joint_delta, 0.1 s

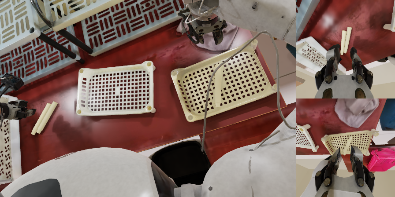R joints -20 -32 20 -96 -11 43 88, 398 -289 164, -4 5 -100, -9 -99 -5, 30. L joints 71 -40 -76 -94 40 -25 -80, 405 397 117, 19 -7 -98, -59 -81 -5, 30. Camera 72 -231 862, 28 22 -93, -25 -92 -29

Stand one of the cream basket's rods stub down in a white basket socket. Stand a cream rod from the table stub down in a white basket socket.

R669462274555604520501499 L439484554564506462465499
